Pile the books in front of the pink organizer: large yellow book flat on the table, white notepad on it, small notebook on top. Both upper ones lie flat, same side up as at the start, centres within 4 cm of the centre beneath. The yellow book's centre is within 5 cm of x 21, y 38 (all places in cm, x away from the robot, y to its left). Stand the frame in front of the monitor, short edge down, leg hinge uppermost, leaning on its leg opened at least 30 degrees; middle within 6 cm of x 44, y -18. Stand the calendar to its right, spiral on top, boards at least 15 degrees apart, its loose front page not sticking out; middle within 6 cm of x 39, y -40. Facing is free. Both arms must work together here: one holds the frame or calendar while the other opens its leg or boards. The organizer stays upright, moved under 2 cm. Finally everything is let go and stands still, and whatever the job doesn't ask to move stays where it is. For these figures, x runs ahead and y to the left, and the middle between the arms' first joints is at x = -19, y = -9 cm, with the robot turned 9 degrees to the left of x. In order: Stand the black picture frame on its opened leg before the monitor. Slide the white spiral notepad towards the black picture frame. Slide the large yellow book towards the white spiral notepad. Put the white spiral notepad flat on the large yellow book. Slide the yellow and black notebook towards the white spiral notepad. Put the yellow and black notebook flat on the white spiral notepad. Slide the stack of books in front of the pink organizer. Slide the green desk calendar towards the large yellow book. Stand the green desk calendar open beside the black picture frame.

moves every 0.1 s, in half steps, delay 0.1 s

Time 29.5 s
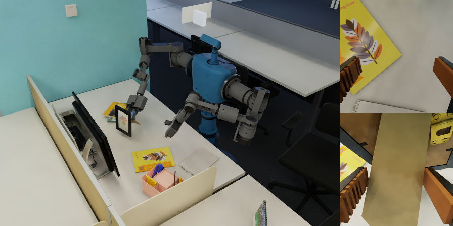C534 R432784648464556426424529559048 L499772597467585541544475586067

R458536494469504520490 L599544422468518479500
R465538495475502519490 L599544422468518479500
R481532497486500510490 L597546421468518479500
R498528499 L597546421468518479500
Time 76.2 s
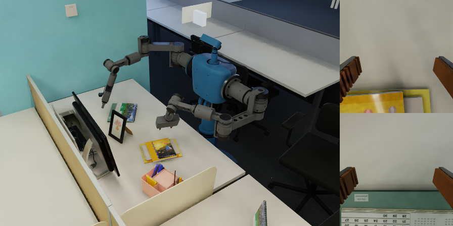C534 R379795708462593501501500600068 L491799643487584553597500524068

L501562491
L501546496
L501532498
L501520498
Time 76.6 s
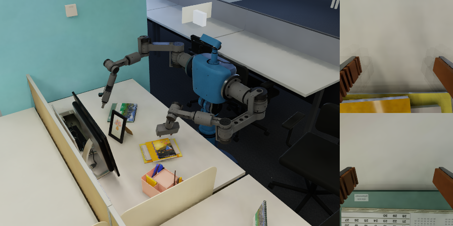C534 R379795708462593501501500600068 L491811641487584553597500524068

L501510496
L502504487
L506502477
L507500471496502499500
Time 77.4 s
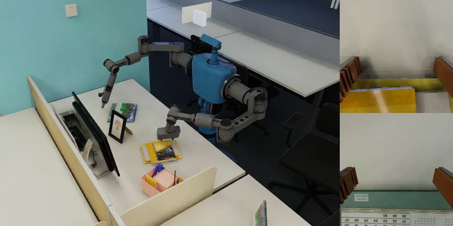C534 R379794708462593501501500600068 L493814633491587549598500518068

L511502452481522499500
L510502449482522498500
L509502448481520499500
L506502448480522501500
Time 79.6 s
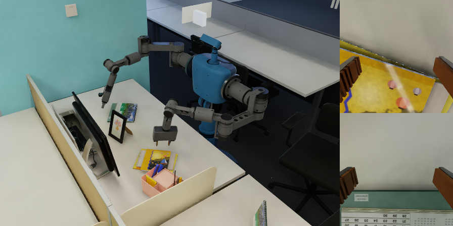C534 R379794708462593501501500600068 L487802607487596526598509515068

L432482486525432517500
L432482486525432517500
L430482486528434516500
L431484485528436516500
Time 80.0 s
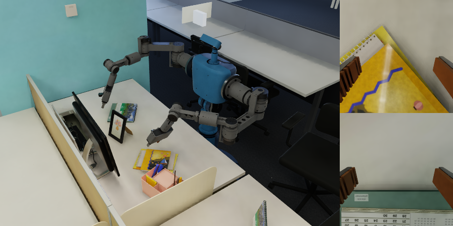C534 R379794708462593501501500600068 L470798605456585529570512570068

L432484486528434516500
L432482486528436516500
L462490492515466510500
L492498502
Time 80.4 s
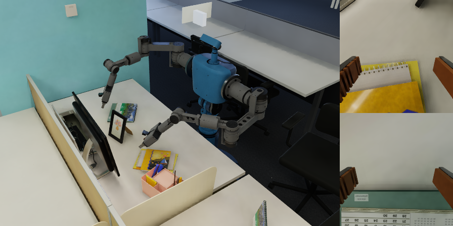C534 R379794708462593501501500600068 L456794601435574519529500596068

hold
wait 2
L478526490500496500500
L455552481500492500500
L450558485500492500500
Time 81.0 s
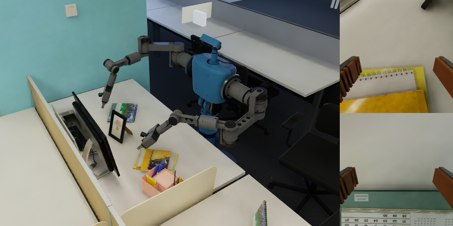C534 R379794708462593501501500600068 L452798600434573518526501597068

L451556486500492500500
L470544494
L488530504
L495526504
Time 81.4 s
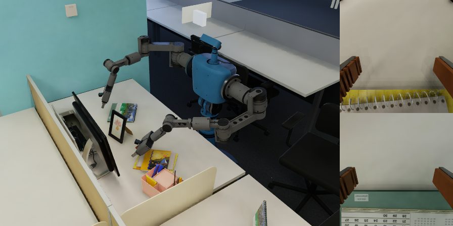C534 R379794708462593501501500600068 L444809597433573515522501597068

L501526503
L502514501
hold
hold
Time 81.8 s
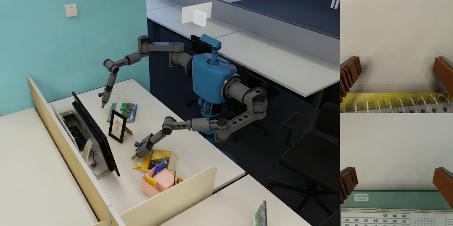C534 R379794708462593501501500600068 L444813597434573515522500598068

hold
hold
L500502500
hold
hold
L500502500
hold
L500502500
hold
L500502500
L500502500
L500502500
L500502500
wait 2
L502498501
L503496499
hold
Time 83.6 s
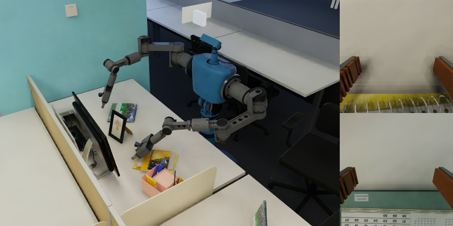C534 R379794708462593501501500600068 L444813597433573515522500598068

hold
hold
L501498498
L512498496
L523500494
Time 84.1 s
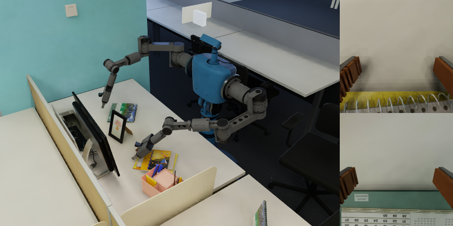C534 R379794708462593501501500600068 L444813597433573515522500598068

L529500496499504494500
L533502501497510491500
L537502503497512491500
L539502502498514489500
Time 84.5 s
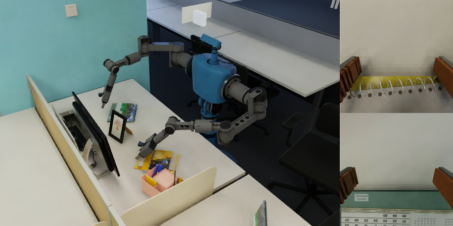C534 R379794708462593501501500600068 L451812597437576517526500596068

L547502502495516487500
L553502504493518486500
L554502502495520487500
L554502498495518487500
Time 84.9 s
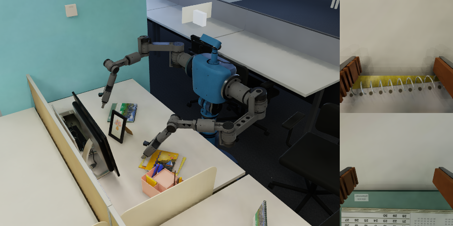C534 R379794708462593501501500600068 L461813598447582521539501592068

L554502495493518486500
L552502494493518486500
L552502494492518487500
L553502492492518487500
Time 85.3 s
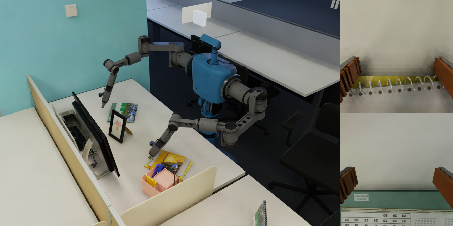C534 R379794708462593501501500600068 L473813598460589523551501586068

L553502490492518487500
L551502489492518487500
L551502486491518489500
L551502486491516489500
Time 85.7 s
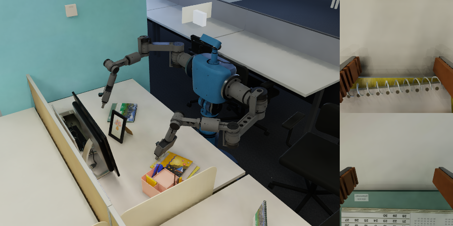C534 R379794708462593501501500600068 L485814596472593522563500578068

L551500481491516489500
L549500480490518491500
L542502480490516491500
L537502481491514492500
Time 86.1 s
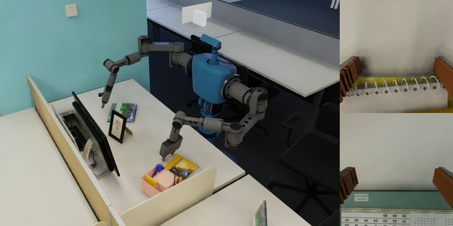C534 R379794708462593501501500600068 L495814592483597518573500569068

L534500485492514494500
L533502483492512494500
L517502490495506497500
L504500498
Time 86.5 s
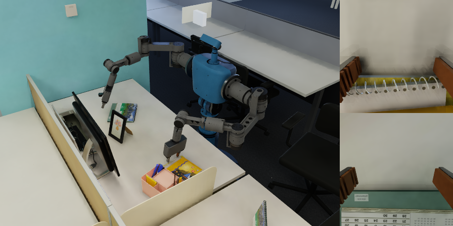C534 R379794708462593501501500600068 L502815589489598514579500562068

hold
hold
hold
L492500509
L484500520
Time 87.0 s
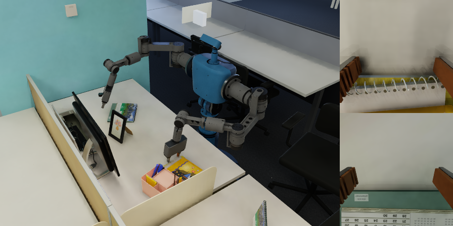C534 R379794708462593501501500600068 L502815589489598514579500561068

L469500499501498498500
L458500469
L483500472
L510500482
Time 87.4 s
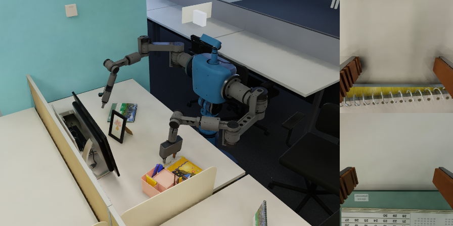C534 R379794708462593501501500600068 L496815587490599514579500562068

L519500479
L523500477500502500500
L527500475500504500500
L528500473
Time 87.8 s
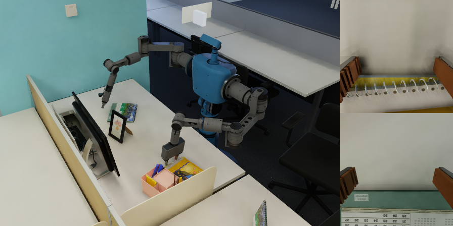C534 R379794708462593501501500600068 L500814582490598514579500561068

L530500470500504500500
L531500468500506500500
L527500470500506500500
L525500473
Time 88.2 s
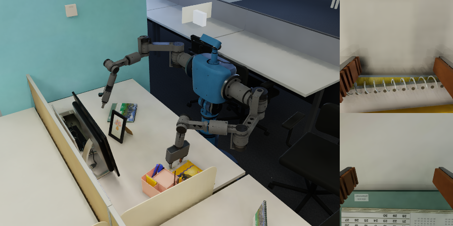C534 R379794708462593501501500600068 L507814576490598514582500558068

L514500486
L502500497
hold
hold
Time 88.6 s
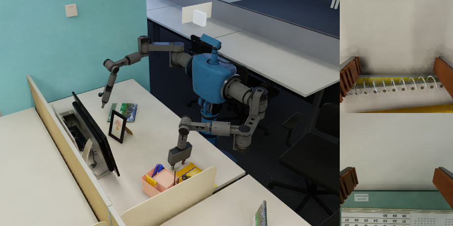C534 R379794708462593501501500600068 L509814574490598514582500557068

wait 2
R504528501
R510554499
R513564499
R512564501
R506536502
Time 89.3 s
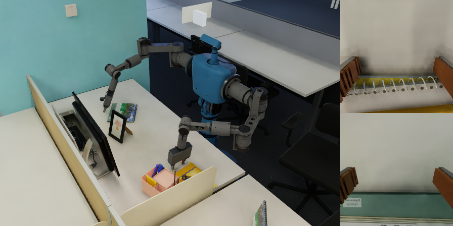C534 R381805707462593500500500600068 L509814574490598514582500557068

R502508501
hold
hold
R499516502 L496478509
R499532502500502500500 L490456518
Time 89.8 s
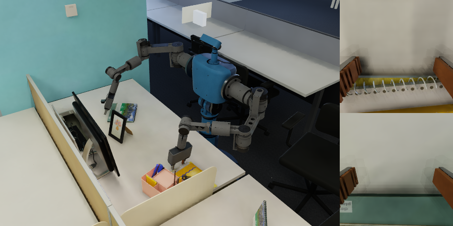C534 R382809708463593500500500600068 L509814574490598514582500557068

R503526499 L485450543497502498500
R504516501 L483448565493502496500
R514508500 L481458596492500494460
R526502498499498497500 L480470616490500493460
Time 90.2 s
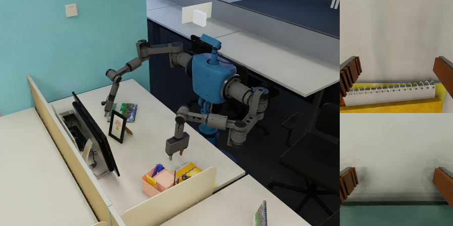C534 R382813708462593501501500600068 L506803585493599511582499558055

R533500493500492493500 L477476627488502492460
R537500491499488490500 L476476629487500494469
R548502489500484486500 L489486574494500498494
R557502487502482482500 L498498521
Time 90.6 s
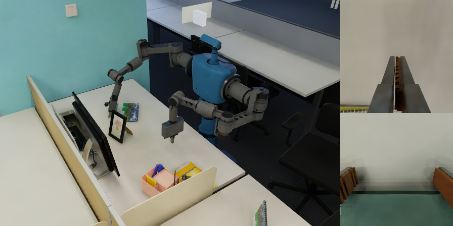C534 R390813706468595498494500600068 L501798610497600503581500558000

R561502488502482482500
R562502491502482482500
R562502494503482481500
R564502495503480481500
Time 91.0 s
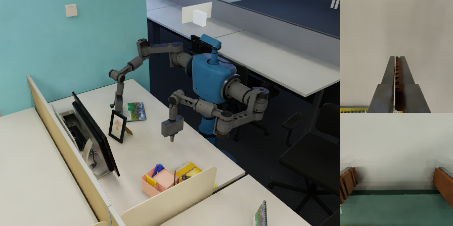C534 R403814704482598497480500598068 L501798611497600503581500558000

R562502498505482482500
R558502500506484484500
R548502504504484486500
R542500502503486488500
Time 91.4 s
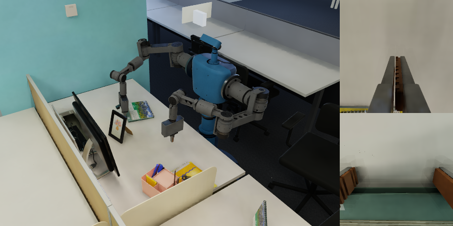C534 R416814704495600499467500594068 L501798611497600503581500558000

R523500501502494494500
R504500501
R500500500
hold
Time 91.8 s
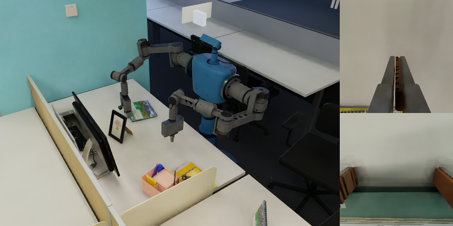C534 R420814704499600500462500593068 L501798611497600503581500558000

R494480498
R486462496501498498500
R491452510500484500500
R501450527500470500500
R508464556500450500500
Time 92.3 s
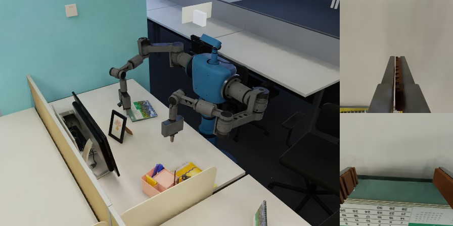C534 R419806705500600500454500589068 L501798611497600503581500558000

R514478577498434499500
R516484588499432497500
R517484589500432500500
R517484589500432500500
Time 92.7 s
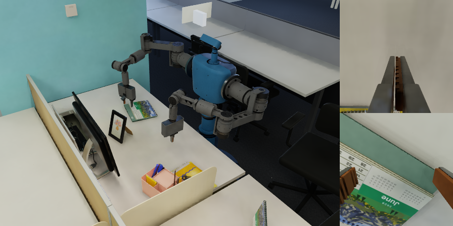C534 R422801721501600500416501554068 L501798611497600503581500558000

R518486587500430500500
R518486587499430502500
R517484589499430502500
R518484587499430502500
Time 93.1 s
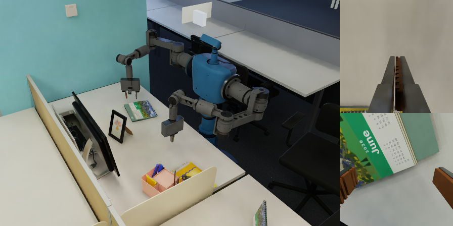C534 R427798740500600500400500500068 L501798611497600503581500558000

R520486586500430500500
R510492550500464500500
R501498513
hold
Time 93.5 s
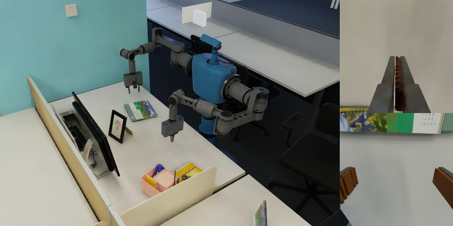C534 R430796754500600501407500463068 L501798611497600503581500558000

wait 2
R502532494
R501566488
R501570491
R503562492
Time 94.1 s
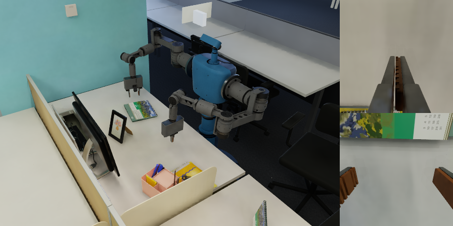C534 R430804752500600500407500463068 L501798611497600503581500558000

R503546495
R501534498
R501520498
R501510498
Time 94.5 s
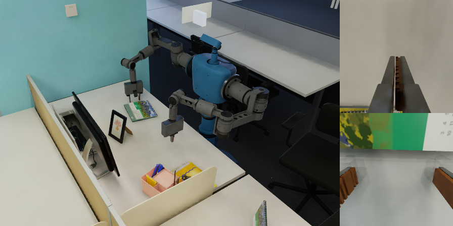C534 R430813751500600500407500463068 L501798611497600503581500558000

R504506486
R511502473500498500500
R512500460
R512500453500496500500
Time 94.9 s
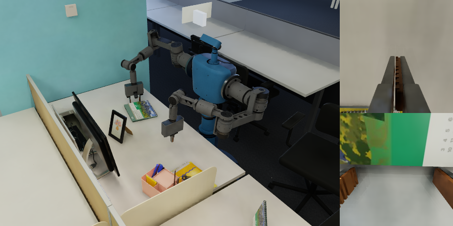C534 R431814747500600500407500463068 L501798611497600503581500558000

R516500443500494500500
R521500437500494500500
R521500432500494500500
R521500432500492500500
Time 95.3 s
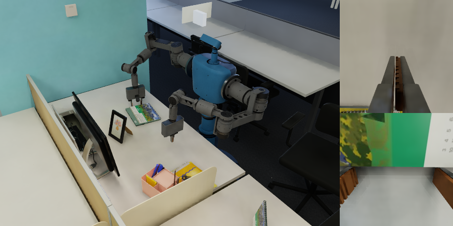C534 R435814735500600500409500459068 L501798611497600503581500558000

R523500434500492500500
R523500434
R524500432500494500500
R526500433500492500500
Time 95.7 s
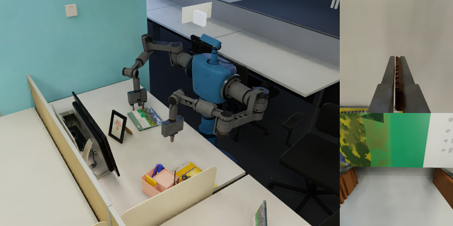C534 R440814720500600500410500456068 L501798611497600503581500558000

R526500433500494500500
R526500433500494500500
R527500434500494500500
R527500434500494500500
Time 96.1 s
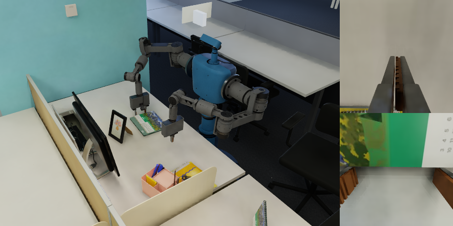C534 R445815706500600500412500452068 L501798611497600503581500558000

R529498435500494500500
R529498435500494500500
R530500434500494500500
R532500435500494500500
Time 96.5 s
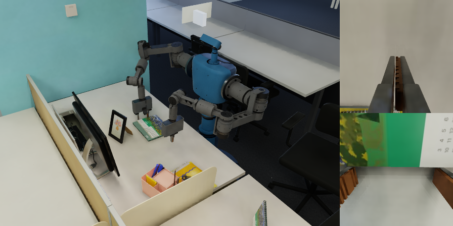C534 R451814692500600501414500449068 L501798611497600503581500558000

R532500435500494500500
R532500435499494502500
R532500437500494500500
R533500440500494500500
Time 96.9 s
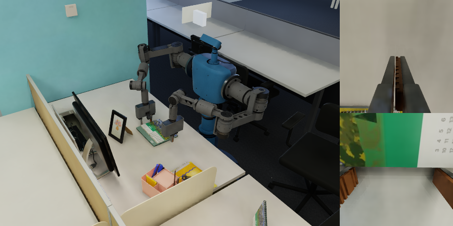C534 R458814678500600500416500446068 L501798611497600503581500558000

R529500447
R526500455500496500500
R515500474
R504500493
